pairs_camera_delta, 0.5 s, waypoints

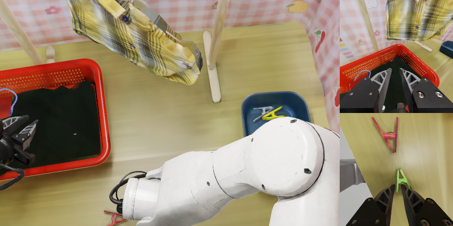R -23 254 1012, 1 37 93, 16 -92 36, 17. L -304 22 916, 38 -47 80, 89 42 -18, 20. Camera 1057, 0 -36 -93

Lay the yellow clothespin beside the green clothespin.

R: position x=+55 y=-71 z=-49 rotation rx=+0.1 ry=-0.2 rz=+0.0 grip=+1 | L: position x=+0 y=+0 z=+0 rotation rx=+0.1 ry=+0.1 rz=-0.1 grip=-1
